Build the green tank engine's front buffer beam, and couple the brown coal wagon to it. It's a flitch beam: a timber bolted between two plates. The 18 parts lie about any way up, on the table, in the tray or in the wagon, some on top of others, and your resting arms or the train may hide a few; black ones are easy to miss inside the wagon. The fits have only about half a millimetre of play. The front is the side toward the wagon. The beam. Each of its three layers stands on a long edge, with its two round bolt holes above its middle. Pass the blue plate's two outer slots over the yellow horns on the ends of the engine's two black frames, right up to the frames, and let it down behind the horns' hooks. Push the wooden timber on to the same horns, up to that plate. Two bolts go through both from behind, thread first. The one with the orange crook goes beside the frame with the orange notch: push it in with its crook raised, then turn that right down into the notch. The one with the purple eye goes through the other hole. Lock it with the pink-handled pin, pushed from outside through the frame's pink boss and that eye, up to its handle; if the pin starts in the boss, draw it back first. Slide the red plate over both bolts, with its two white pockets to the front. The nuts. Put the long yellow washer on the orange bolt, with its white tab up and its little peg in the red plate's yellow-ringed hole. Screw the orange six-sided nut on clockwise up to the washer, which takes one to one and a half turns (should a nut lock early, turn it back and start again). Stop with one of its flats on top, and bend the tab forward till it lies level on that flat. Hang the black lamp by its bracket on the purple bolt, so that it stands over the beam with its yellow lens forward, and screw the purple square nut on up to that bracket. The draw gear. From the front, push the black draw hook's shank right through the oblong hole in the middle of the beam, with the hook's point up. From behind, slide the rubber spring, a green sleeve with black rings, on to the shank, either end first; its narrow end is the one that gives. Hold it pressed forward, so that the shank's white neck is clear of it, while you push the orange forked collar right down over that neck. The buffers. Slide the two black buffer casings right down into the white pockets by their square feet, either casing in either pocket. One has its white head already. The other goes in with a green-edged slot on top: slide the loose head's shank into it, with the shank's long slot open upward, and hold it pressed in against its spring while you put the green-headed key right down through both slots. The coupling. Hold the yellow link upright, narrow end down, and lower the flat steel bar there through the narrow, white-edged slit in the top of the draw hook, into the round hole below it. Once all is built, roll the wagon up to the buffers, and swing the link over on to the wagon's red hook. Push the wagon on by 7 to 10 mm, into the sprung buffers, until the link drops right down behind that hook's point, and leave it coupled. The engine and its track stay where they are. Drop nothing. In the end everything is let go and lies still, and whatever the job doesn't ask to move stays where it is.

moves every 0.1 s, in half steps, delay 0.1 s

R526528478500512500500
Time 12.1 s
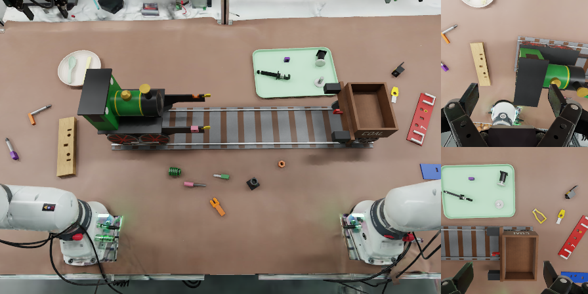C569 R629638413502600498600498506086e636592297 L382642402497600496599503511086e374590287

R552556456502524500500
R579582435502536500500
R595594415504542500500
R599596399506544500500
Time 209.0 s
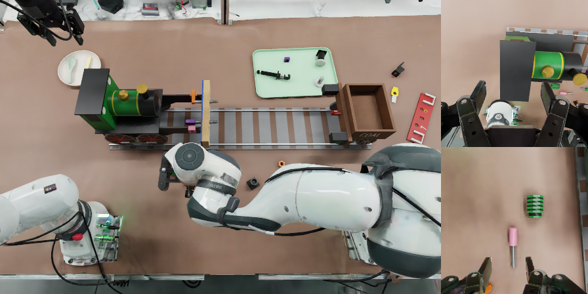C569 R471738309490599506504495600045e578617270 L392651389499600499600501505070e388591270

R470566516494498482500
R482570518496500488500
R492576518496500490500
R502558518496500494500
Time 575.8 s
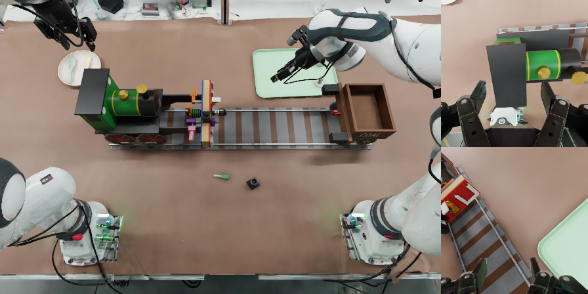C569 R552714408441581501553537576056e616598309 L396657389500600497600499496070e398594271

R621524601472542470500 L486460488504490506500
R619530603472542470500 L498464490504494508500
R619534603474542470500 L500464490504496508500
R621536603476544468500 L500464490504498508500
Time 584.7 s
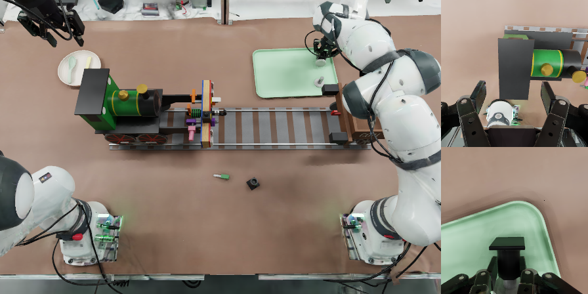C569 R615756462494600497597505478028e608648351 L392651388499600498600501503070e401595270

R504412494
R504408490
R504430488
R504452484
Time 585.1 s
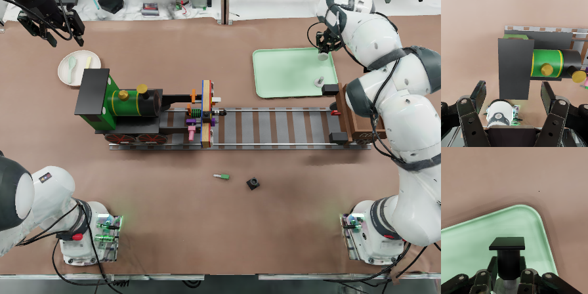C569 R615747463492600497597507477028e609645351 L392651388499600499600501503070e401595270

R504472484
R506484482
R508488482500500494490
R506488484
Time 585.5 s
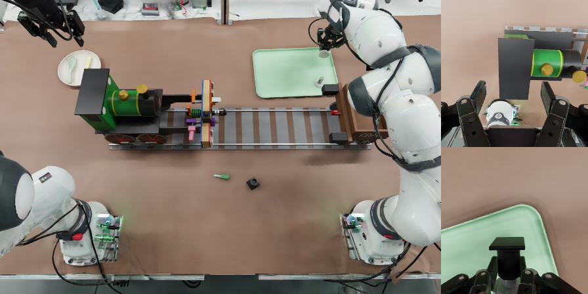C569 R615744463491600497597508477028e609643350 L392651387499600498600501503070e401595270

R506488484
R508488484
R508488484
R508488484
R508488484
R508488484
R506488484
R504490486
R502492488
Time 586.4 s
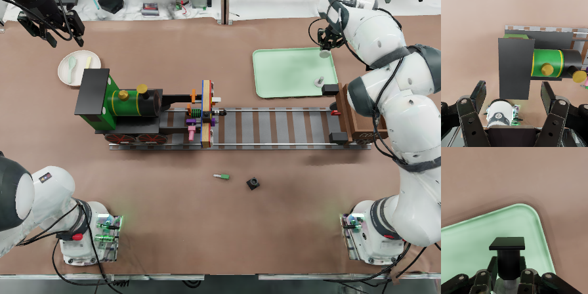C569 R615743462494600497597506478028e608642350 L392651387499600498600501503070e401595270

R504496492
R504500496
R506502498
R506504500
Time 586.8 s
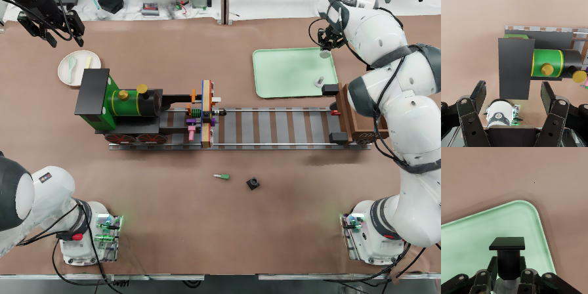C569 R615742461494600497597505477028e608640348 L392651387499600498600501503070e401595270

R504502500
hold
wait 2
R498454498
R494408494
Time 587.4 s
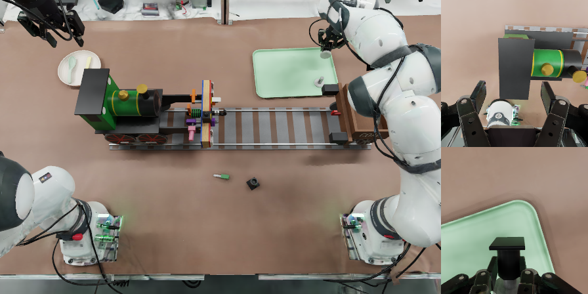C569 R616742461494600498597505477028e608639348 L392651387499600498600501503070e401595270

R488364490500498502490
R482340482
R476334472498494504490
R472342468498492502490
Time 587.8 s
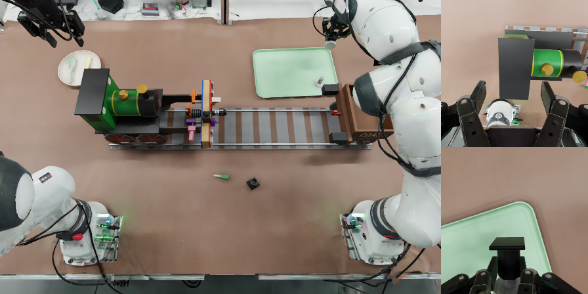C569 R615727461495600499597504478028e608634345 L392651387499600498600501503070e401595270

R464352462498486502490
R458360458498484502490
R450364452498478502490
R446366448498472500490
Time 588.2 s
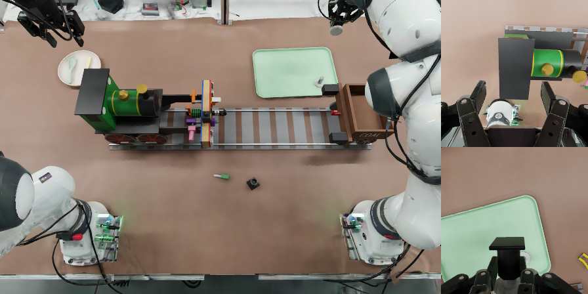C569 R610700456494600499599506484028e609622337 L392651387499600498600501503070e401595270

R441370441498464500490
R435372437500458500490
R427378431500454502490
R423382427500452502490
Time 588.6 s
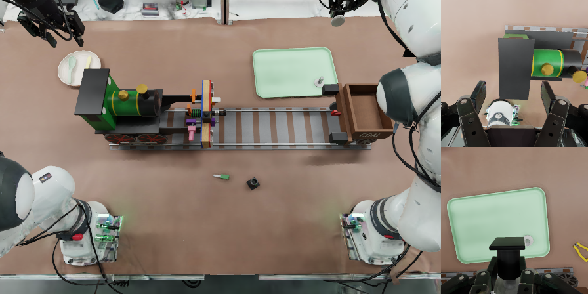C569 R602681447495600498600505499028e610613329 L392651387499600498600501503070e401595270

R417390419500452502490
R413398415502452500490
R407408409502450500490
R403418403502450502490
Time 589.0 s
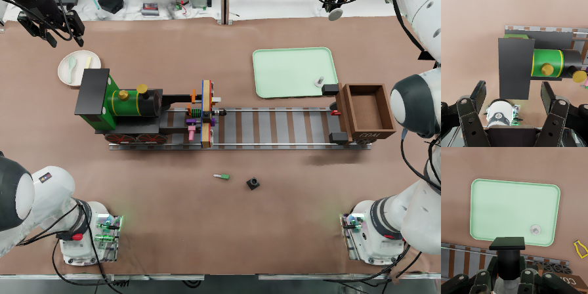C569 R591666438495600498598505517028e610607322 L392651387499600498600501503070e401595270

R399428397500450502490
R399436393500450504490
R395446391500450504490
R393454389500448504490
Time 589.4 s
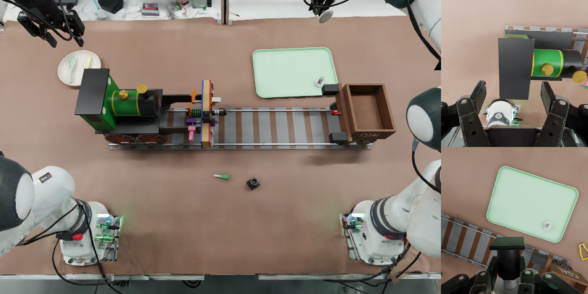C569 R576655424496600498592504538028e611601312 L392651387499600498600501503070e401595270

R391462387500448504490
R391466385500450502490
R391476387500450502490
R393484387502450502490
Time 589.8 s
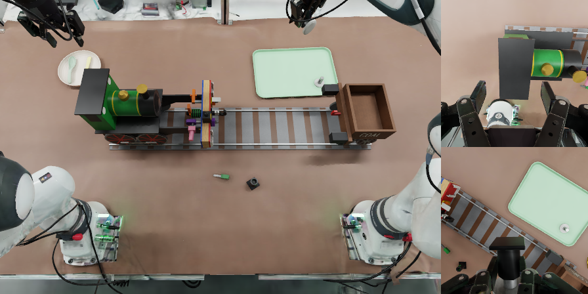C569 R557650405497600497579505561028e614597303 L392651387499600498600501503070e401595270

R395496391502448504490
R395504393502448504490
R395514397502450504490
R395520401504450504490
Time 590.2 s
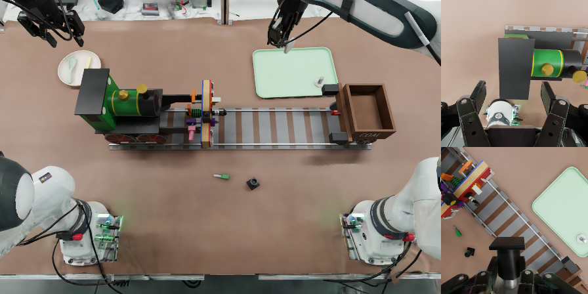C569 R540651388498600495563505578028e616595298 L392651387499600498600501503070e401595270

R397532405504450504490
R399540409504448506490
R403552413504448506490
R407560417504448506490
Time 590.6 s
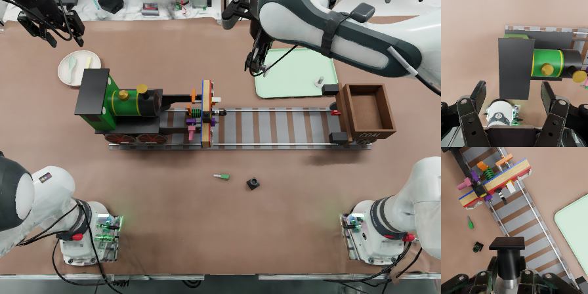C569 R524658372498600495542505590028e614595295 L392651387499600498600501503070e401595270

R411572423502448504490
R415580429502448504490
R419596441502452504490
R420610451502458504490
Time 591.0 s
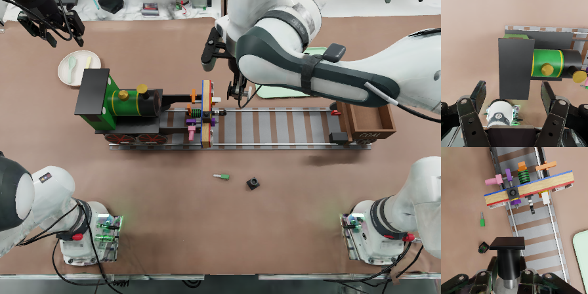C569 R513668359498600495521505598028e612595292 L392651387499600498600501503070e401595270

R426624461502466504490
R432632465500472504490
R442640475498480504490
R450644486498488504490e440532517
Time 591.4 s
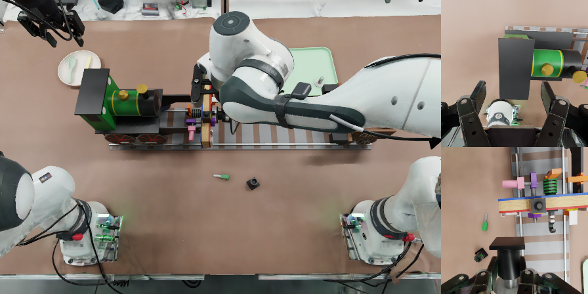C569 R504689349499600497502503600028e606597291 L392651387499600498600501503070e401595270

R460628496498494504490e446532520
R468612504496498504490
R476586514496500504490
R480566518496502506490
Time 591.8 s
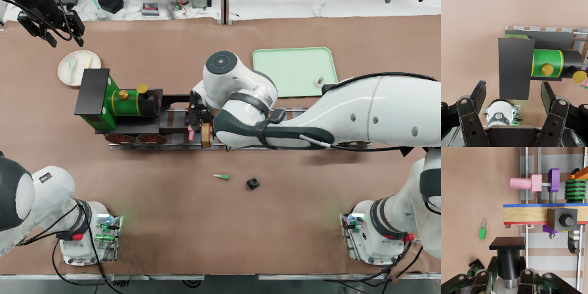C569 R501709345500600498498502600028e599600292 L392651387499600498600501503070e401595270

R478538518494500506490
R478518516494500506490
R478504516494500506490
R478498516494500506490
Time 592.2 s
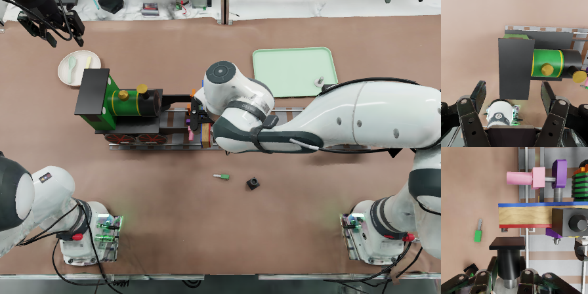C569 R501716345501600498498502600028e597602292 L392651387499600498600501503070e401595270

R478498516494500506490
R478498516494500506490
R478498516494500506490
R478498514494500506490
R478498516496500506490
R480500514
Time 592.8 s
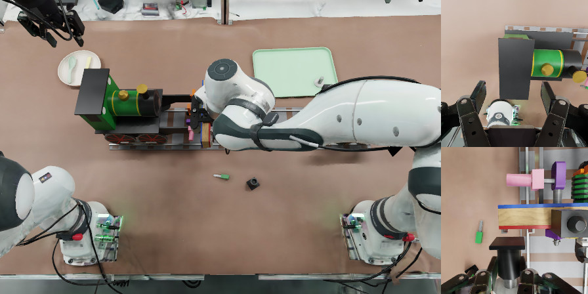C569 R500715346499600496498504600028e597602293 L392651387499600498600501503070e401595270

R482502510
R484502506
R484502506
R486502508
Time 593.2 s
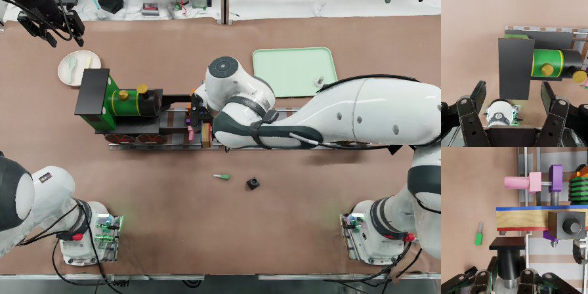C569 R499715346498600495498504600028e597602293 L392651387499600498600501503070e401595270

R488502508
R490502506
R490502506
R490502506
R490502506
R492502506
R492502506
R492502506
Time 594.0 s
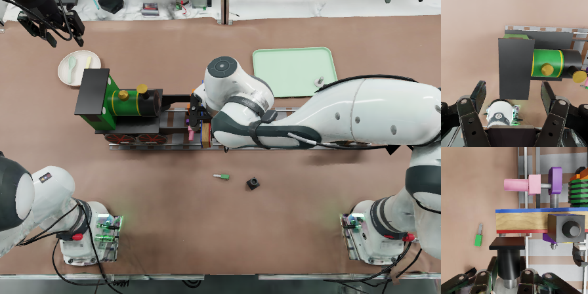C569 R499715347497600495498505600028e596603293 L392651387499600498600501503070e401595270

R494502504
R494500504
R494500502
R494500504
R496504506
R500510510500500502490
R500512512
R500512510
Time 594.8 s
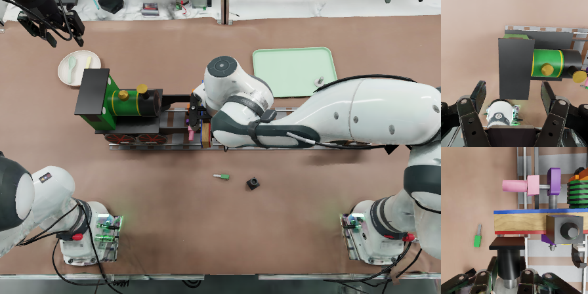C569 R498716347497600495498505600028e596603293 L392651387499600498600501503070e401595270

R502508504
R500506500
hold
hold
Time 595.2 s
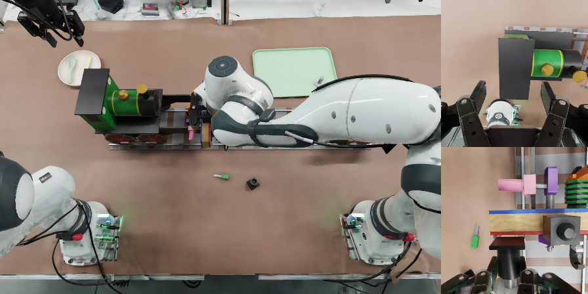C569 R498717348497600496498504600028e595603294 L392651387499600498600501503070e401595270

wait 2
R496502500500500502490
R490500502
R488500502
R490506502502500500490
R490510502
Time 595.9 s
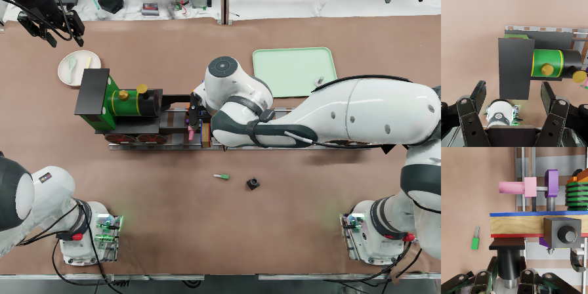C569 R498717348496600496498504600028e595604294 L392651387499600498600501503070e401595270

R490516502
R490512502
R490508502
R490502502
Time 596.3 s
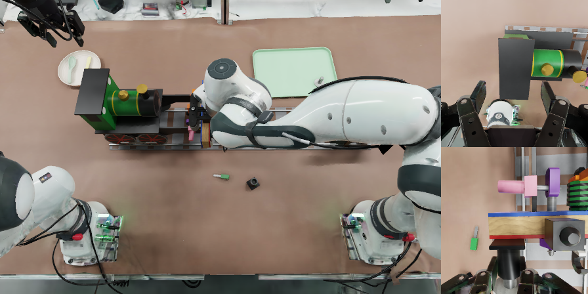C569 R498719348497600496498504600028e594604294 L392651387499600498600501503070e401595270

R490498502
R490498502
R490498502
R490498502
R490498502
R490498502
R492504502
R492510502
R492510502
R492516502
R492520502
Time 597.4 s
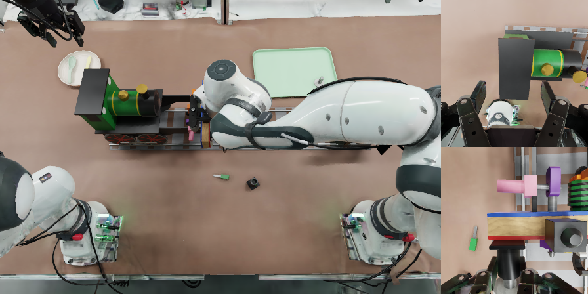C569 R498720348497600496498504600028e594604294 L392651387499600498600501503070e401595270

R492520502
R492524502
R492524502
R492520502
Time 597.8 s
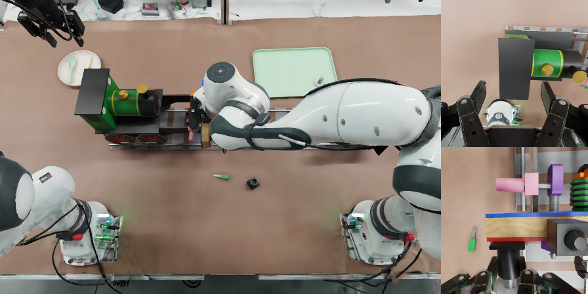C569 R498722348497600496498504600028e593605294 L392651387499600498600501503070e401595270

R494520502
R494522502502500502490
R494520502
R494522502
